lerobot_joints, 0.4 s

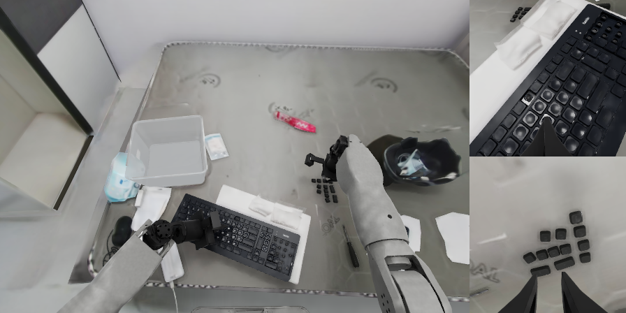R joints -19 -11 3 65 76 -19 83, 606 -306 110, 0 1 -100, 94 -35 0, 22. L joints -13 39 -24 -107 0 8 43, 388 96 196, 26 -78 -56, -96 -24 -12, 0. Torso joints -392. Base. Camera 160 60 926, 56 0 -83, -1 -100 0
{"right_j1.pos": -19.0, "right_j2.pos": -11.1, "right_j3.pos": 3.3, "right_j4.pos": 65.2, "right_j5.pos": 76.0, "right_j6.pos": -18.8, "right_j7.pos": 83.3, "right_grip.pos": 24, "left_j1.pos": -12.5, "left_j2.pos": 39.2, "left_j3.pos": -23.8, "left_j4.pos": -107.0, "left_j5.pos": -0.3, "left_j6.pos": 7.9, "left_j7.pos": 43.2, "left_grip.pos": 0, "t1.pos": -392.2, "forward.pos": 0.0, "left.pos": 0.0, "turn_left.pos": 0.0}

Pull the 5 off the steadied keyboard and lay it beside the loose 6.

{"done": true}
